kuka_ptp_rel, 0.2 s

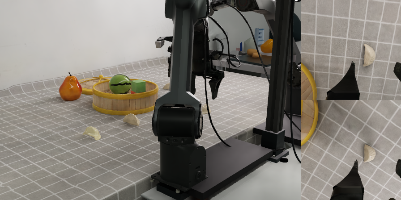R joints 2 122 -99 9 60 -35, 477 -260 69, 20 12 -97, 54 -84 1, 69. L joints -58 119 -93 -7 57 29, 221 -106 66, 2 -23 -97, -99 -10 0, 71. Camera -479 900 401, 65 -70 -28, -73 -68 0

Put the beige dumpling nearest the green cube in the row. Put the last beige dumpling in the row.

R: PTP_REL {A1 0.42, A2 1.86, A3 0.90, A4 -0.28, A5 -3.01, A6 0.79}
R: GRIP(60.7)
L: PTP_REL {A1 -0.18, A2 1.85, A3 0.96, A4 -0.31, A5 -2.41, A6 1.28}
L: GRIP(63.2)
